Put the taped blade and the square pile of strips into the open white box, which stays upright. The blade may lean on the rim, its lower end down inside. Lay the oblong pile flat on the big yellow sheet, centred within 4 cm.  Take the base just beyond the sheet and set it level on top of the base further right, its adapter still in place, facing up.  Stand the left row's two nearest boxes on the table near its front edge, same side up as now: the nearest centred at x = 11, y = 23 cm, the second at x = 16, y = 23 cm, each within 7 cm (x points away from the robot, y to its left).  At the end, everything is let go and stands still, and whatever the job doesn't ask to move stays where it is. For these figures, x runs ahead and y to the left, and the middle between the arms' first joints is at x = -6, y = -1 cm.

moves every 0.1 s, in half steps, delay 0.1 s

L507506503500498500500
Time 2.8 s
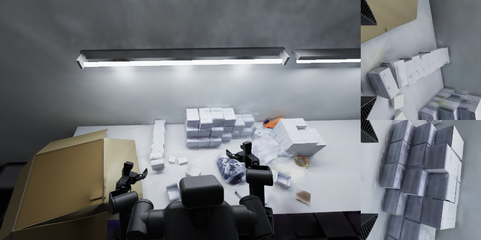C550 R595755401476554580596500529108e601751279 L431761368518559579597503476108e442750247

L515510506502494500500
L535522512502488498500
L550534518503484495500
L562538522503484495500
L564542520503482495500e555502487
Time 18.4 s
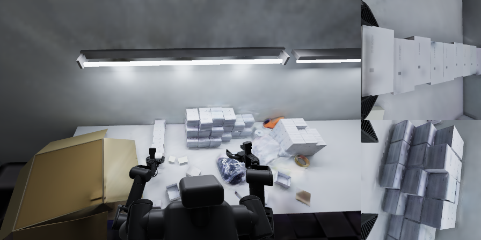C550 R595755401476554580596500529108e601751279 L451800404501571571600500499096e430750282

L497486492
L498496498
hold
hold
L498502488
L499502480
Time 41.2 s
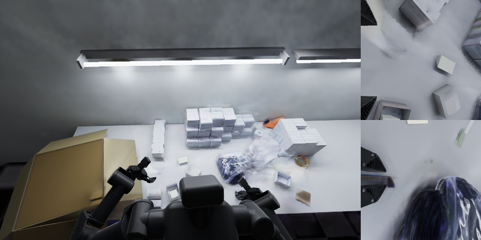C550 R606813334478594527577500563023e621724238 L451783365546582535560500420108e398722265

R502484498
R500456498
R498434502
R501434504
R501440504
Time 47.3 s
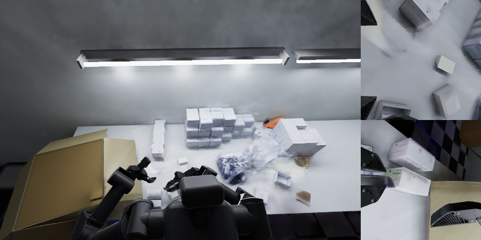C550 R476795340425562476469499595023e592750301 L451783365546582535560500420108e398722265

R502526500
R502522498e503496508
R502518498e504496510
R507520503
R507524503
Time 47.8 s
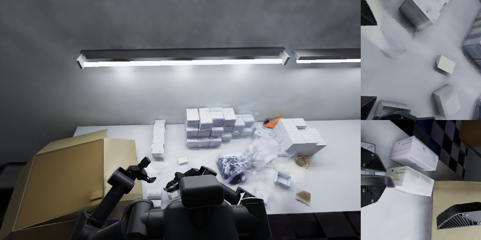C550 R476798340425561476469499595023e592749301 L451783365546582535560500420108e398722265

R506524501
R504518501498500498518
R504512499498500498517
R502508500500500498515
R500504498500500500506
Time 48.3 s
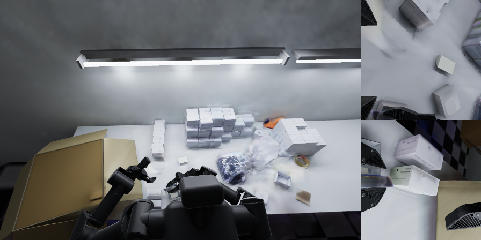C550 R477801341425562476469499595038e592749301 L451783365546582535560500420108e398722265

hold
hold
R500504500
hold
hold
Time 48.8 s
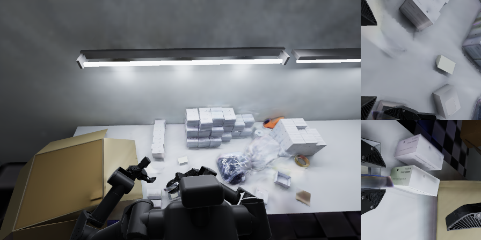C550 R477801341425562476469499595039e593749301 L451783365546582535560500420108e398722265

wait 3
R500490500
R500480500
R498454500
R501436504
R505434515
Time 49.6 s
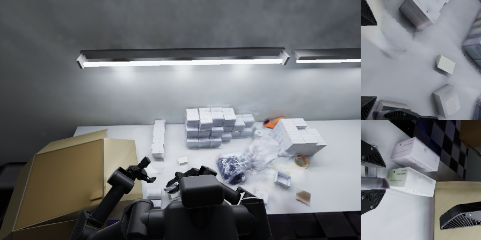C550 R477794340425562475469501595039e593749303 L451783365546582535560500420108e398722265

R510446523504500497500
R521472543505502493505
R526488557505502493505
R536504567504502489508
R538510569504502489505
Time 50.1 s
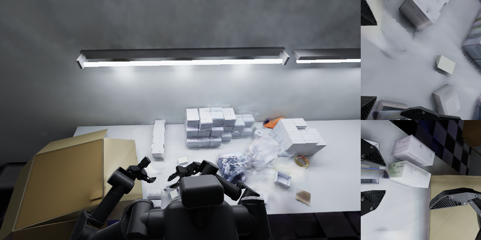C550 R482789349429566476469501595044e594746308 L451783365546582535560500420108e398722265

R537512573506504489507
R538514571504504489505
R538512569504502489507
R538512571504502489505
R536512571504504489507
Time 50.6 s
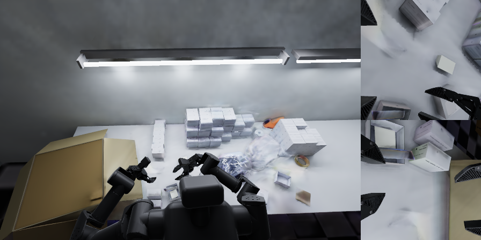C550 R491793366435573480471500596054e593742316 L451783365546582535560500420108e398722265

R536512569504504489505
R534510567504502489507
R534512567504502489505
R534512567504502489507
R536512567504502487505
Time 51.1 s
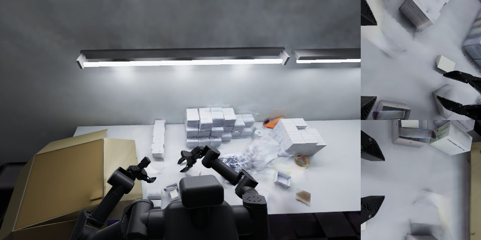C550 R500797382442580484473500596062e591736324 L451783365546582535560500420108e398722265

R533510565504502489507
R530508556503502491505
R523506541501502494500
R518504534501500494505
R515504530501500494500
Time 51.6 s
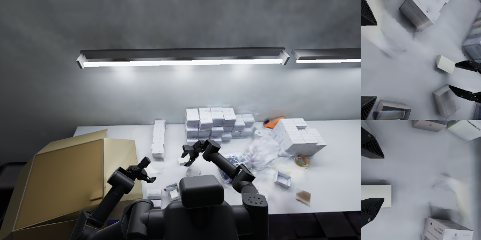C550 R506800394448584486474500597070e587732330 L451783365546582535560500420108e398722265

R513502528
R510500523501500496500
R509500519
R507500515e502486512
R508502513502502498500e504486512
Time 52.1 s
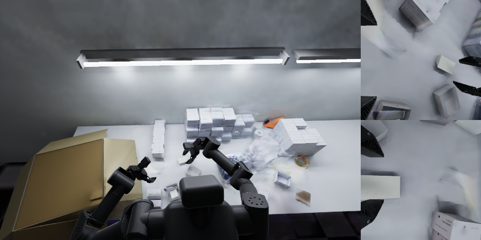C550 R508800399449585486474501597073e585729334 L451783365546582535560500420108e398722265

R513502516
R511500516501500496500
R508500513
R501498506
R502498502
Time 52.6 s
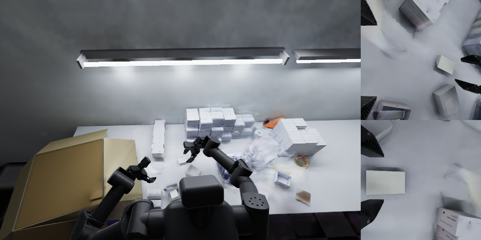C550 R510801402451586487475500597073e584727335 L451783365546582535560500420108e398722265

hold
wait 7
R490518504
R482536503502500502500
R477548496
R478552491
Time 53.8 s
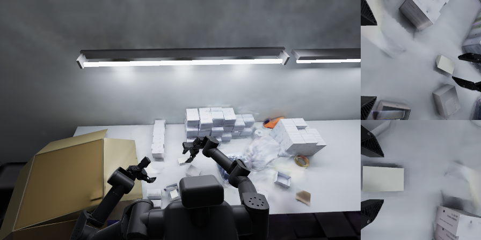C550 R507806403451586489475498597073e580727336 L451783365546582535560500420108e398722265

R480542491
R487532492
R493518495500502498460
R500508498500502498460
R497504496500500500468
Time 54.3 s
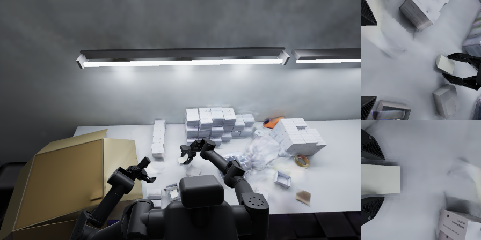C550 R504812402452587489476499597047e575728336 L451783365546582535560500420108e398722265

R499504496500500500486
R499504496498500500486
R500504498498500500486
R500494498
R500482498
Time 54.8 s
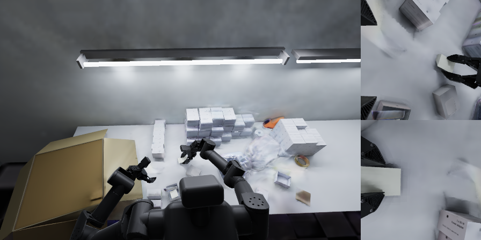C550 R504812401452587488476500597047e576727336 L451783365546582535560500420108e398722265

R500458498e534490507
R500440500e540484508
R503438506
R496440503
R496460503
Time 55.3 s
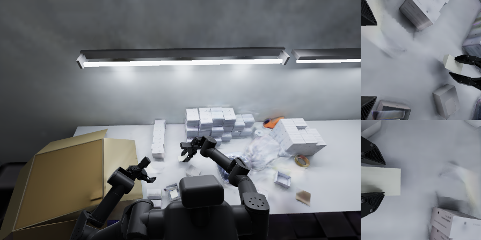C550 R504800401452587488476501597047e582726337 L451783365546582535560500420108e398722265

R497478505
R500492502
R500494502
R500494502
R498494502
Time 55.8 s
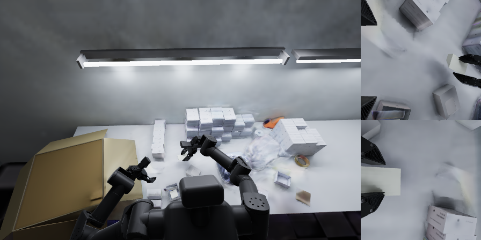C550 R504798401452587488476500597047e583725337 L451783365546582535560500420108e398722265

R498496500
hold
hold
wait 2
R505496491
R507494483
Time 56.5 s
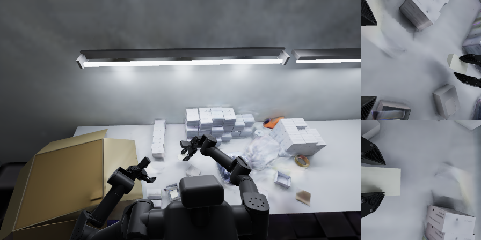C550 R504796401451587488476500597047e586725336 L451783365546582535560500420108e398722265

R516490463
R521484446
R526482437
R525482433
R525482433
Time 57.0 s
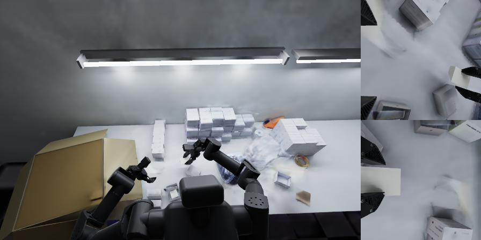C550 R510792388452587488476500597047e597727330 L451783365546582535560500420108e398722265

R525482433
R525484433
R526486435
R526490435
R526494435
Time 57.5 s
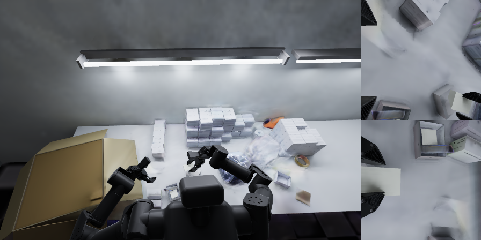C550 R517788372451587488476500597047e610728321 L451783365546582535560500420108e398722265

R527498433
R527500433
R525504433
R526506435
R527508433
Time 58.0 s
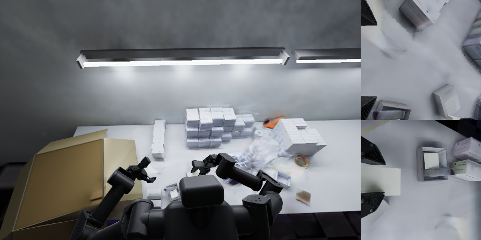C550 R523787356451587488476499597047e621727311 L451783365546582535560500420108e398722265

R528510435
R527516433
R527518433
R525522431
R525524433
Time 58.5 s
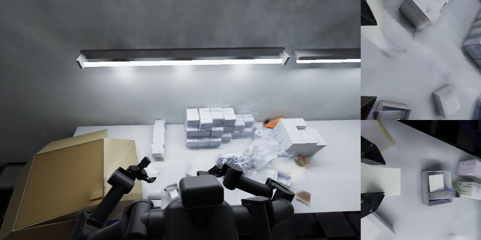C550 R530791340451587489476499597047e630724300 L451783365546582535560500420108e398722265

R527526431
R527528431
R527528433
R525530433
R523532443e518482463
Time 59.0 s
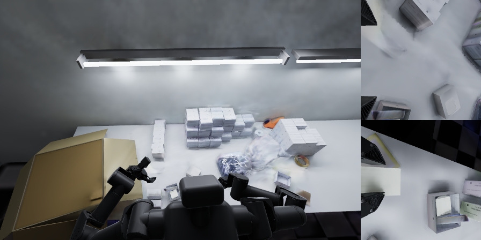C550 R536797325451587489476498597047e637718290 L451783365546582535560500420108e398722265

R518536448
R512540465
R512542476
R510530486
R505526493
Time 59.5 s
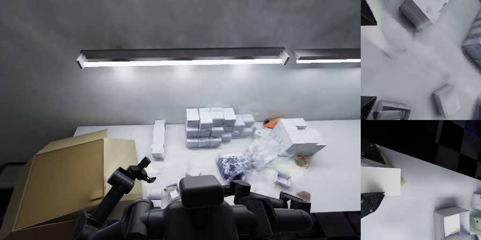C550 R539805318451586488475499597047e639716285 L451783365546582535560500420108e398722265

R502526498
R501526496
R501522496
R502518498
R500516498
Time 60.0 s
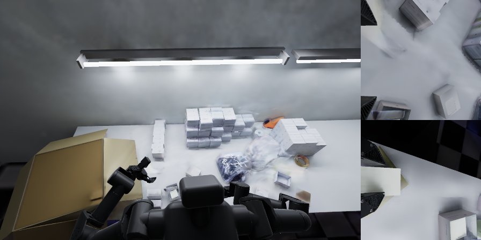C550 R539809318451587488475499597047e638718284 L451783365546582535560500420108e398722265

R500518498
R502520498
R502516498
R502510498500500500518
R502508498500500500518
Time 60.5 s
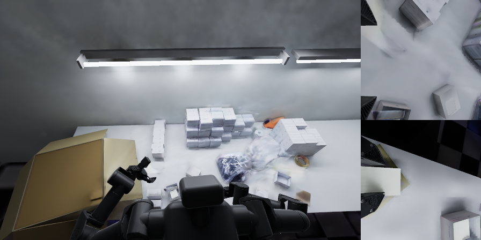C550 R539812318451586488475499597049e638719284 L451783365546582535560500420108e398722265

R504508497500500500515
R502506498500500500506
R504506497
R502504498
hold
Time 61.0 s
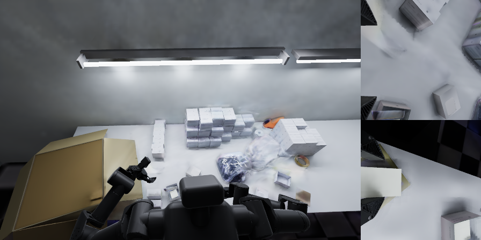C550 R539812317451586488475499597064e638719284 L451783365546582535560500420108e398722265

hold
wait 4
R502490500
R504480501
R505454505
R507436505
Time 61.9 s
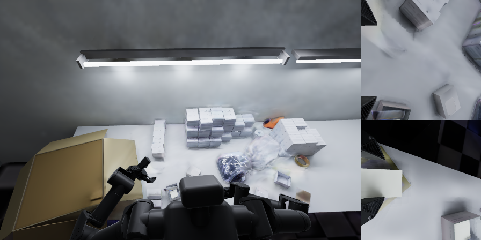C550 R540809317451586488476500597064e639717284 L451783365546582535560500420108e398722265

R507436515500504502500
R504446526500508502500
R498464547502518502507
R490478562501526506507
R486488571501530508512
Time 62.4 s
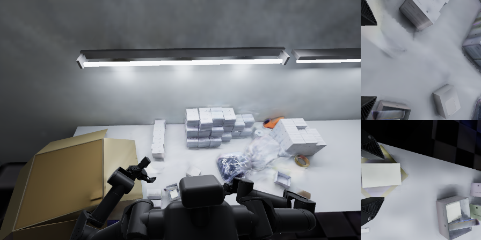C550 R540798325447585493488500599069e640713285 L451783365546582535560500420108e398722265

R492498576501532506508
R490498575501532506511
R489498577501534506508
R488498575501534508511
R488498575501534508508
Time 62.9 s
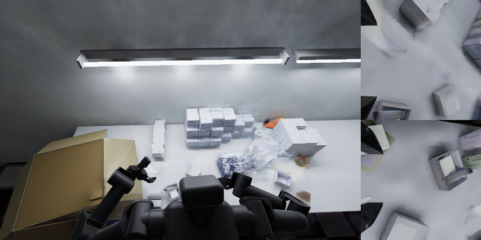C550 R537798344443582511518500598084e635722285 L451783365546582535560500420108e398722265

R490498575503534506511e460556489
R489496569503530506508e456556489
R491498544501520506505
R494498537501516504508
R496500537501516504506
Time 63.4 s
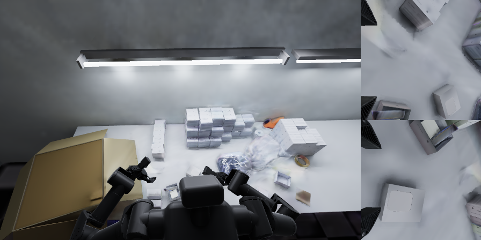C550 R535798358444579524540500592096e627733284 L451783365546582535560500420108e398722265

R494496539503516504505
R497496533502514502500
R496496523500508502500
R497496519500508502500
R499496520502508502500
